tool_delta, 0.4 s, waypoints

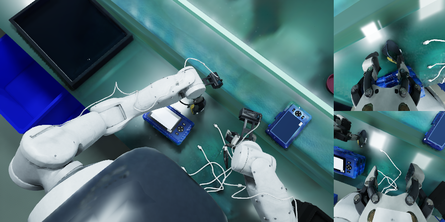R 277 835 107, 16 89 44, 95 0 -33, 81. L 146 964 291, 26 97 3, 42 -8 -90, 47. Camera 1020, 0 97 24, 100 0 0

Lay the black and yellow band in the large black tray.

R500500500500500500501 L499501498494495534526
